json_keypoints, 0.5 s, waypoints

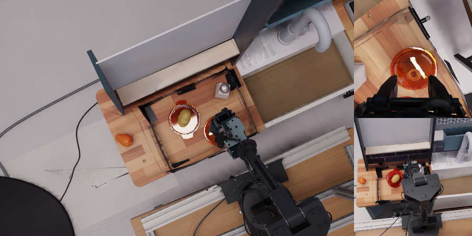R 216 31 55, 0 2 -100, -88 48 0, 43. Camera 222 154 1029, 6 -3 -100, -37 -93 0
{"arm": {"points": [215.3, 29.3, 174.7, 243.3, 16.1, 54.6, 188.3, 46.4, 54.8]}}

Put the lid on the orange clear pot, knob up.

{"arm": {"points": [215.1, 30.8, 146.6, 243.4, 17.5, 26.5, 187.1, 47.3, 26.8]}}
